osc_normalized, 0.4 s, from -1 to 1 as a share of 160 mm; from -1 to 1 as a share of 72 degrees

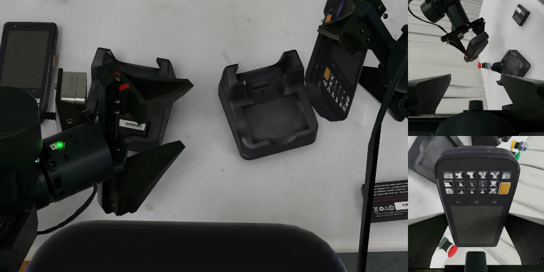R 501 -134 155, 58 61 -55, 19 55 81, 70. L 387 40 197, 55 -81 -22, -23 11 -97, 83. Camera -9 4 849, 50 1 -87, 2 -100 0

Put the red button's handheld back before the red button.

[0.083, -0.199, -0.059, -0.203, -0.001, 0.083, 0.29, -0.001, 0.000, 0.002, -0.001, -0.001, -0.002, -1.00]
